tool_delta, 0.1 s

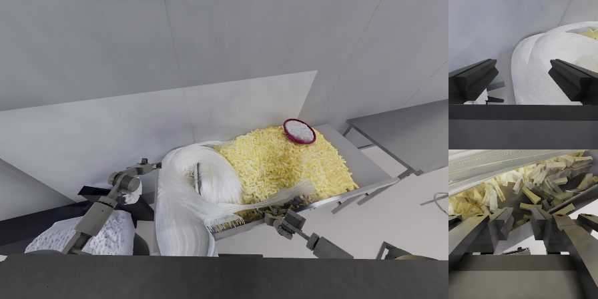R 280 983 346, 10 85 52, 98 2 -22, 27. L -456 790 595, 2 68 74, 100 -1 -1, 74. Base. Camera 1048, 0 74 67, 100 0 0

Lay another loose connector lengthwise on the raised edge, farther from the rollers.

R498490502507498488503 L500500500500500500500 B500500500
